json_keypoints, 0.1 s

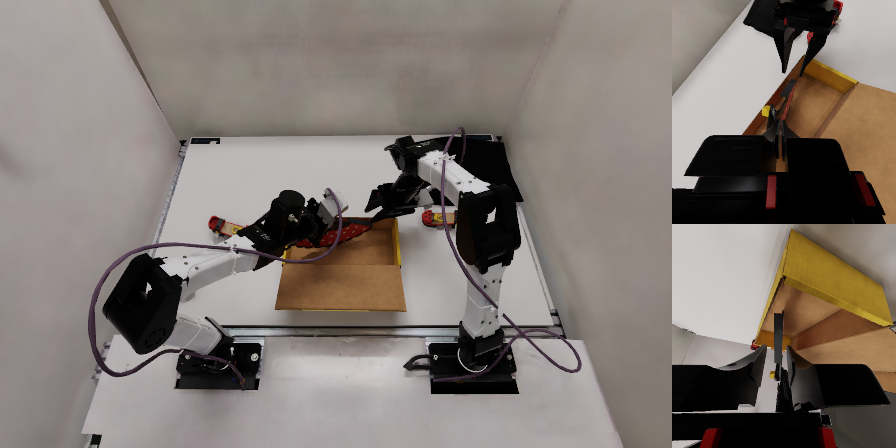R 358 -81 117, 0 36 -93, -94 -32 -12, 28. L 305 35 159, 60 -66 -44, -79 -59 -19, 2. Camera -209 2 946, 54 2 -84, 1 -100 -2
{"right": {"points": [358.8, -124.2, 229.3, 381.1, -73.8, 119.9, 335.5, -89.1, 114.3]}, "left": {"points": [232.3, 114.0, 212.6, 296.1, 28.0, 157.3, 313.7, 41.2, 161.6]}}

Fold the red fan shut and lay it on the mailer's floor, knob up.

{"right": {"points": [363.0, -115.4, 216.7, 380.5, -61.6, 108.2, 335.0, -77.6, 103.7]}, "left": {"points": [232.3, 114.0, 212.5, 297.0, 28.7, 157.5, 312.7, 40.4, 161.4]}}
